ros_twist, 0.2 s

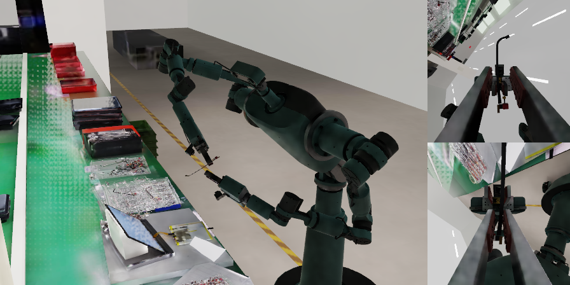R 565 -35 277, -13 77 -63, -51 -59 -62, 8. L 579 -3 240, 51 -79 33, 51 59 63, 20. Base. Camera 1196 1273 875, -42 -84 -34, -90 44 0

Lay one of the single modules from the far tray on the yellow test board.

right_twist: {linear: {x: -0.006, y: 0.008, z: 0.001}, angular: {x: 0.00, y: -0.02, z: 0.04}}
right_gripper: {position: 0.003}
left_twist: {linear: {x: 0.000, y: 0.000, z: 0.000}, angular: {x: 0.00, y: 0.00, z: 0.00}}
left_gripper: {position: 0.021}
cmd_vel: {linear: {x: 0.000, y: 0.000}, angular: {z: 0.00}}
